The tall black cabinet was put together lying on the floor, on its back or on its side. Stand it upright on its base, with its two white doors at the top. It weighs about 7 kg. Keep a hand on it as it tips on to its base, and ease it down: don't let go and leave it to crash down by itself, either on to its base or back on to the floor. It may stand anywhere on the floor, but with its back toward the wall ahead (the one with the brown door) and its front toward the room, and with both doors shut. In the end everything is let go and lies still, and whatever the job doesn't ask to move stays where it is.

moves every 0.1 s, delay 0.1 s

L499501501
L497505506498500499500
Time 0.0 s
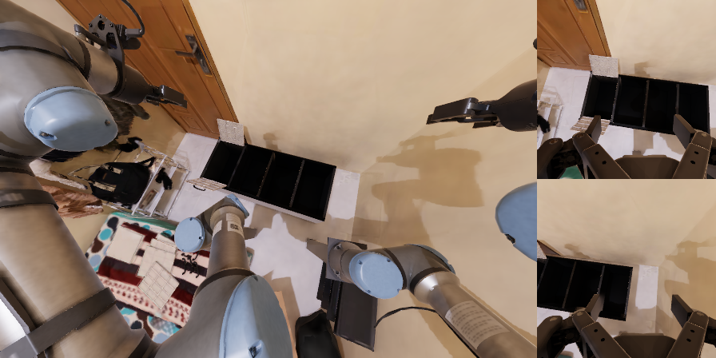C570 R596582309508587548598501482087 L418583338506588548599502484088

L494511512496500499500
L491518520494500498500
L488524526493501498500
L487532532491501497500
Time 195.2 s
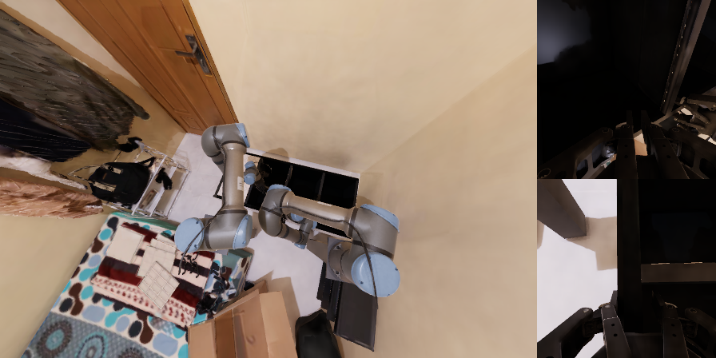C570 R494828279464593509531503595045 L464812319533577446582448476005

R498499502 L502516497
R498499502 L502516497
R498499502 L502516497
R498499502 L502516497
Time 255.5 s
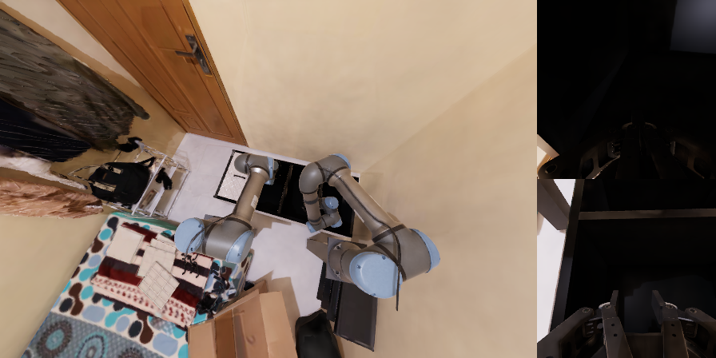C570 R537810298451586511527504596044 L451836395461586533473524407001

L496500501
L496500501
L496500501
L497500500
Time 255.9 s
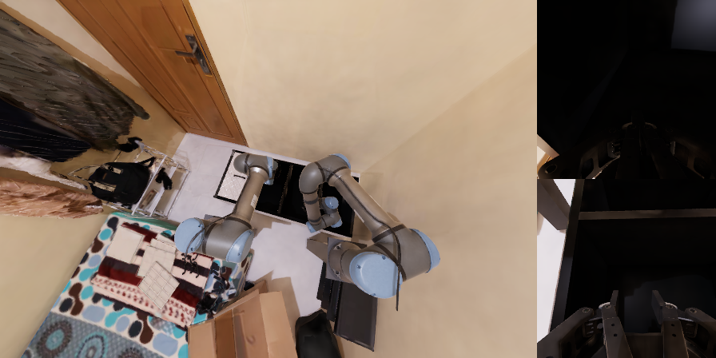C570 R537810298451586511527504596044 L449836395461586533473524407001

L497500500
L496500500
L495500501
L494500501
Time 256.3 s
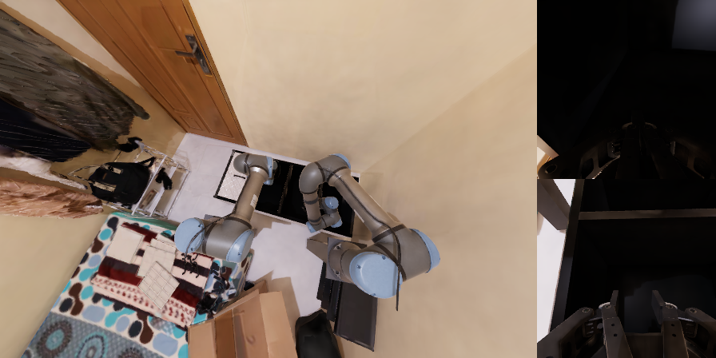C570 R537810298451586511527504596044 L449836395461586533473524407001

L494500501
L494500501
L494500501
L494500501
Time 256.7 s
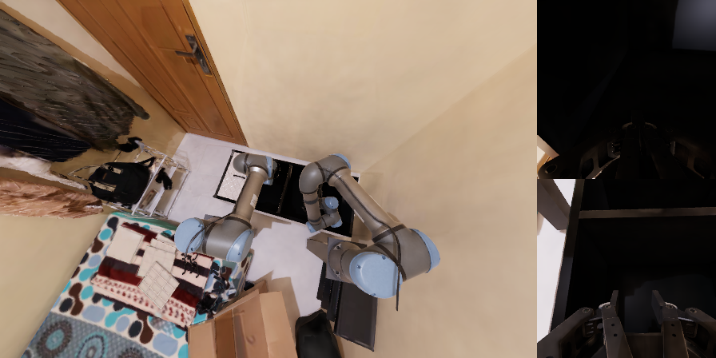C570 R537810298451586511527504596044 L448836396461586533473524407001

L494500500
L493500500
L492500500
L491501500
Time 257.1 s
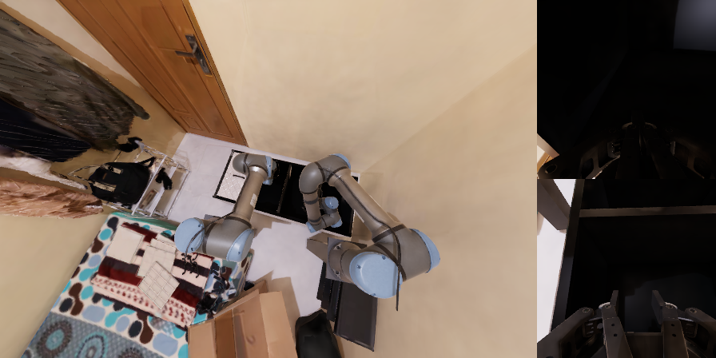C570 R537810298451586511527504596044 L447836396461586533473524407001

L491501501
L488501501
L487501501
L483500501
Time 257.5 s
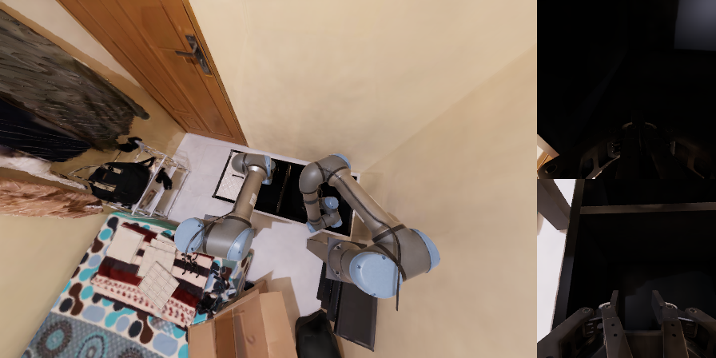C570 R537810298451586511527504596044 L445836396461586533473524407001

L482501500
L480501500
L480501501
L480501501
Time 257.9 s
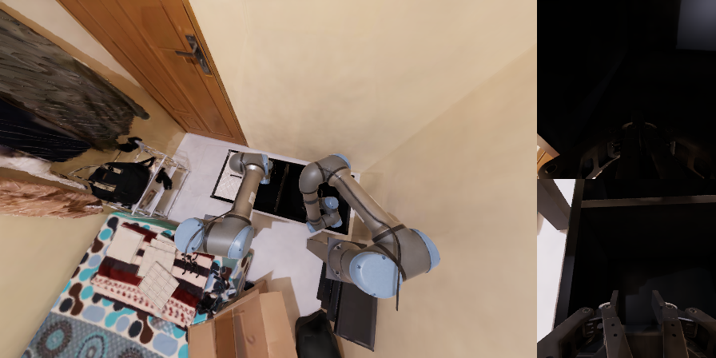C570 R537810298451586511527504596044 L440835397461586533473524407001

L479501501
L500500500
L500500500
L517500497
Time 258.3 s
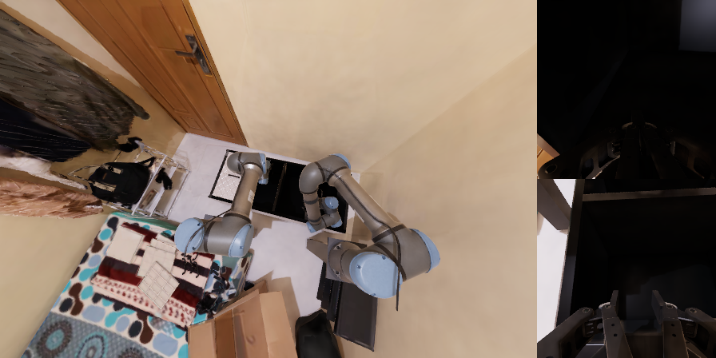C570 R537810298451586511527504596044 L437835397462586533473524407001

L509499500
L504500500
hold
hold
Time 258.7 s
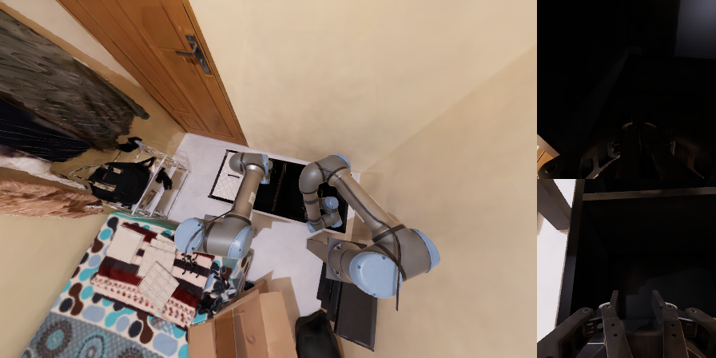C570 R537810298451586511527504596044 L440835397461586533473524407001

L497500503
L491501507
L488501508500499500500
L491502504
L497502499
L499502498
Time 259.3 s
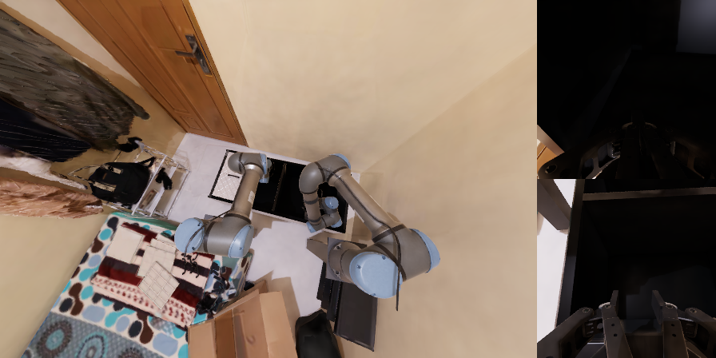C570 R537810298451586511527504596044 L437835399461586533474524406001

L499502498
L499502498
L500502498
hold
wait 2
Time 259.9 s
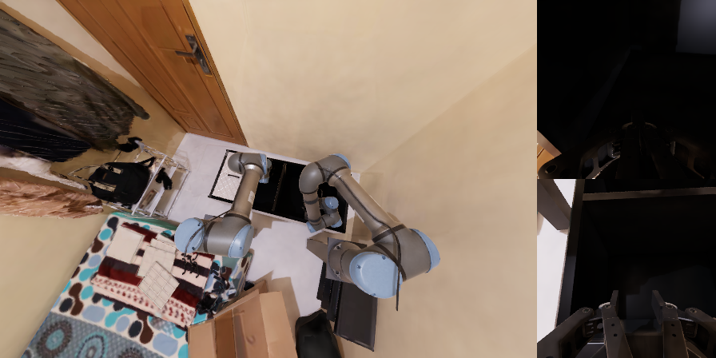C570 R537810298451586511527504596044 L437836399460586533474524406001

L498500500
L497500500
L496500501
L497500500
L497500500
L497500500
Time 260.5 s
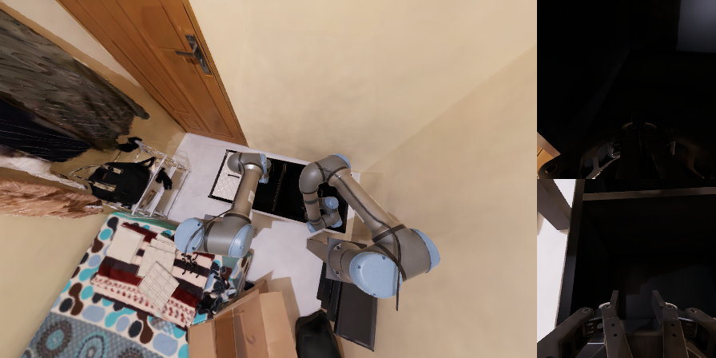C570 R537810298451586511527504596044 L436836399460586533474524406001

L497500501
L497500501
L497500501
L497500501
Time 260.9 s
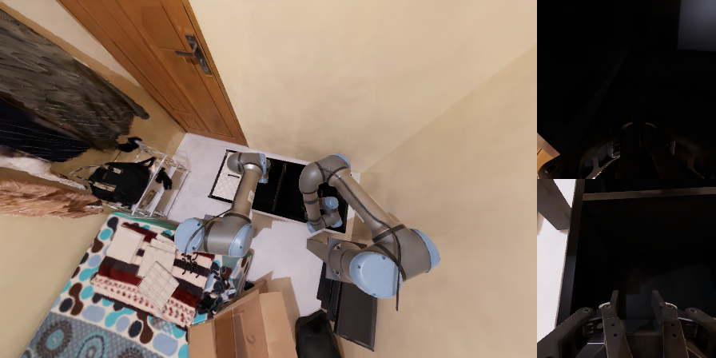C570 R537810298451586511527504596044 L435836399460586533474524406001

L496500501
L495500501
L495499501
L494499501
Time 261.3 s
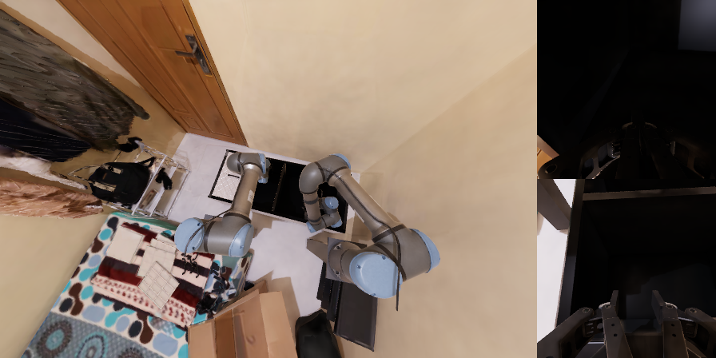C570 R537810298451586511527504596044 L434836399461586533474524406001

L494499501
L493499501
L492499501
L492499501
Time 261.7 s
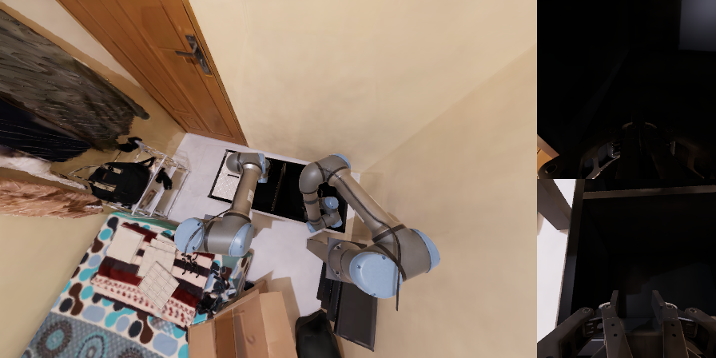C570 R537810298451586511527504596044 L433836399461586533474524406001

L490499501
L490499501
L489499501
L489499501
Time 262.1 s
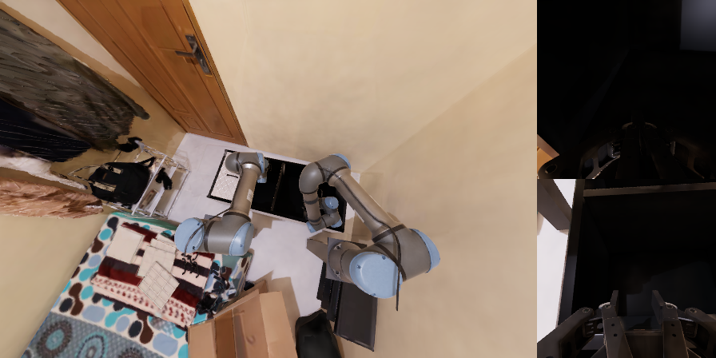C570 R537810298451586511527504596044 L431836400461586533474524406001

L489500502
L488500502
L487500502501498500500
L487499502
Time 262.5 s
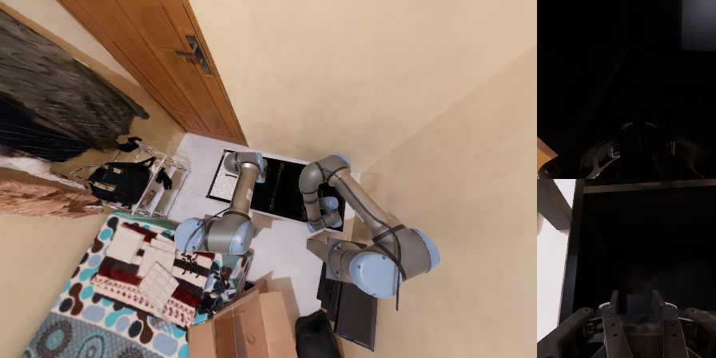C570 R537810298451586511527504596044 L428836400461586533474524406001

L487499501
L488499502
L487499502
L487499502
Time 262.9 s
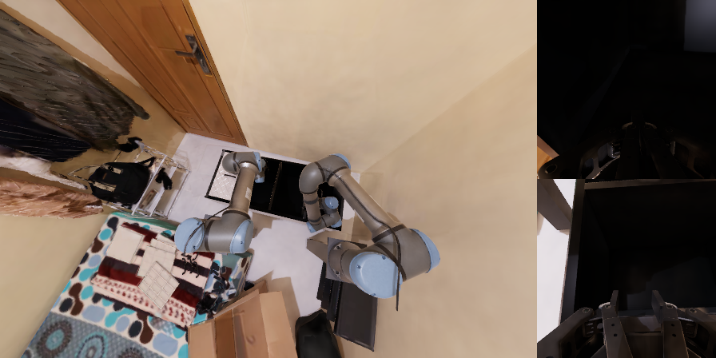C570 R537810298451586511527504596044 L425836400461586533475524406001

L487499502
L487499502
L488499501500499501500
L487499502
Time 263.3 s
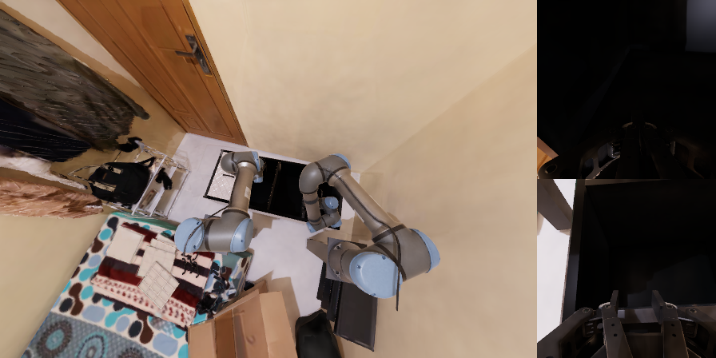C570 R537810298451586511527504596044 L421836401461586533475524406001

L487499502
L486499502
L487499502500499500500
L487499502
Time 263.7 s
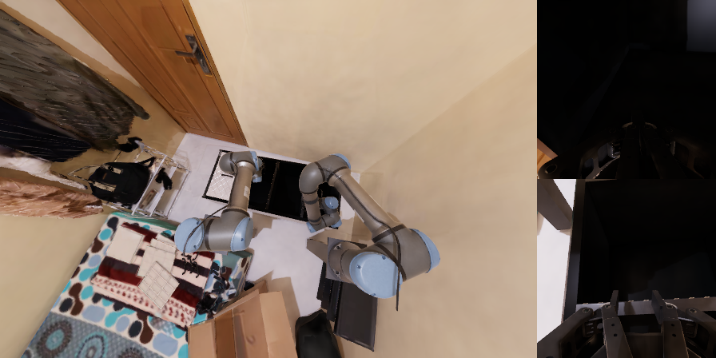C570 R537810298451586511527504596044 L418836401460586532476524406001

L488499502
L488498502
L491498502
L491498502500498501500
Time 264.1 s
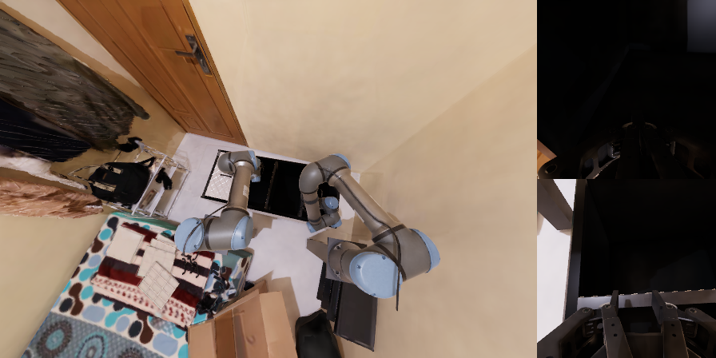C570 R537810298451586511527504596044 L414836401460586532476524406001

L492499502
L490499502
L490498502
L491498502
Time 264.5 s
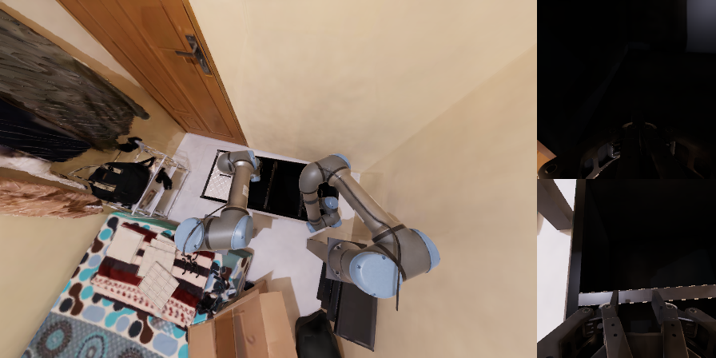C570 R537810298451586511527504596044 L412836402459586531477523405001

L492498502
L493499502
L494498502
L494498502
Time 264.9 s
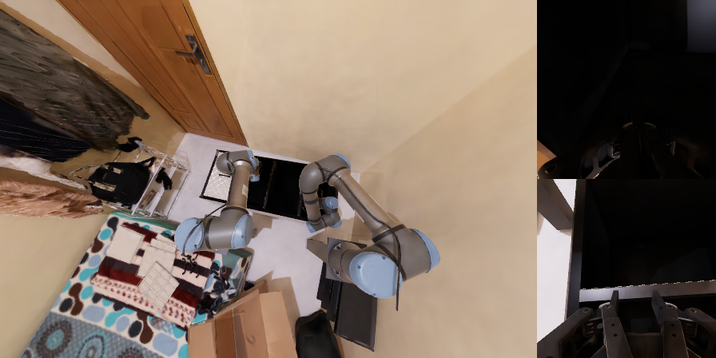C570 R537810298451586511527504596044 L411836402459586531477523405001

L494498501
L493498502
L494498502
L494499502
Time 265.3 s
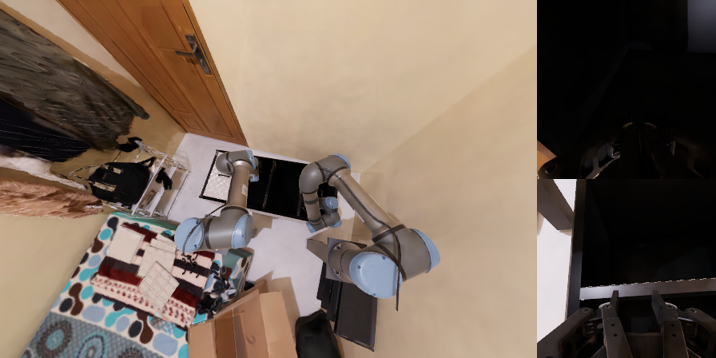C570 R537810298451586511527504596044 L410836402459586531477523405001

L494499502
L494498502
L495498501
L495498501
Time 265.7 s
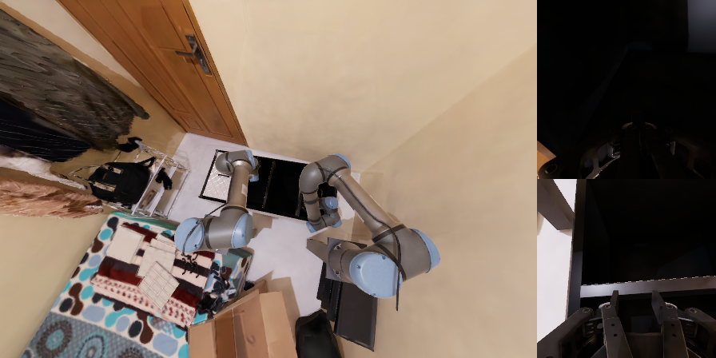C570 R537810298451586511527504596044 L409836402459586531477523405001

L494498502
L493498502
L493498502
L495498502
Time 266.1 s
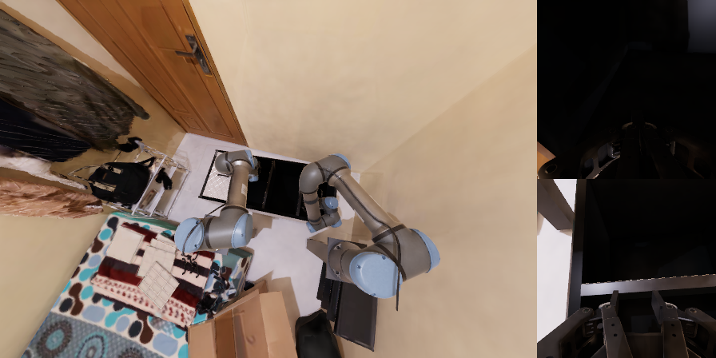C570 R537810298451586511527504596044 L408836402459586531477523405001

L496498502
L497498502
L497498502
L497498502
L497498502
L497498502
L497498502
L497498502
L497498502
L497498502
L497498502
L497498502
L496498502
L495498502
L493498502501499500500
L492498502
L491498503
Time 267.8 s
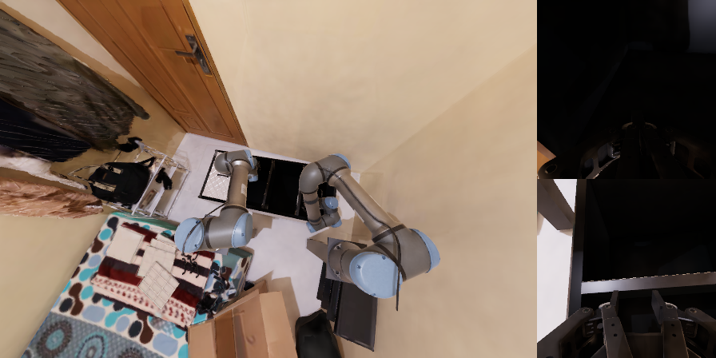C570 R537810298451586511527504596044 L406836402460586531478524405001

L491499502
L490499502
L489499502
L488499502500498500500
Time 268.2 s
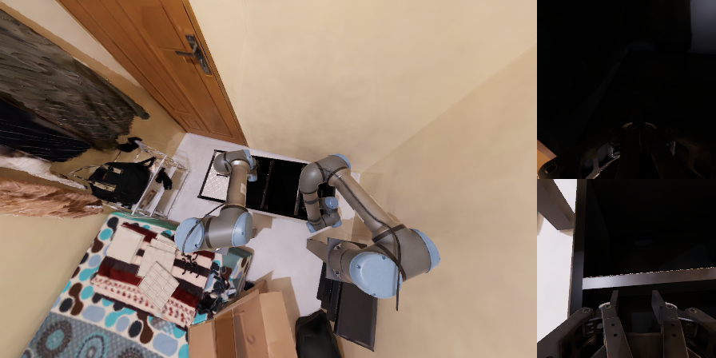C570 R537810298451586511527504596044 L404836403460586531478524405001

L487499502
L487498502
L487497503
L487497504
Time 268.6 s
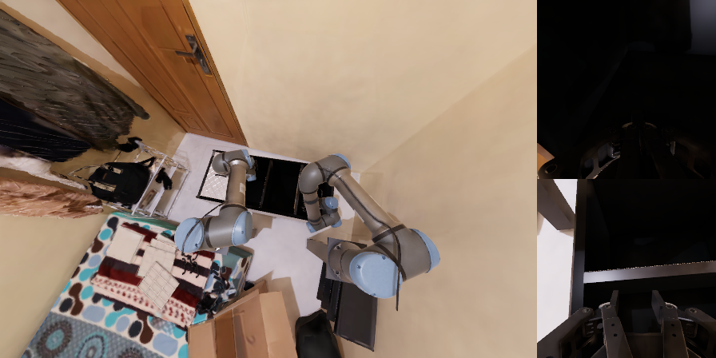C570 R537810298451586511527504596044 L401836403459586530479523405001

L487497504
L486497504
L487498503
L487498503
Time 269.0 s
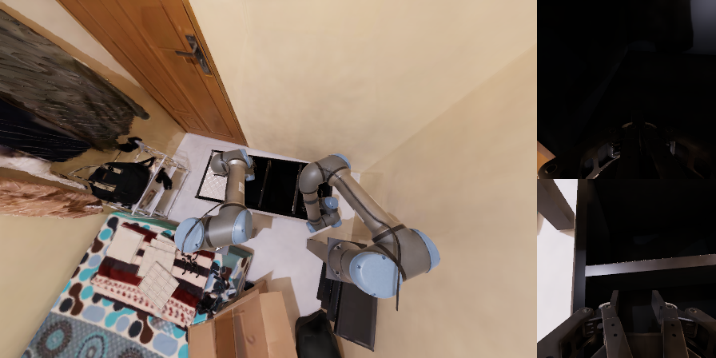C570 R537810298451586511527504596044 L397836403460586530479523405001

L487498503501499501500
L487498503
L486498503
L486498502500499500500
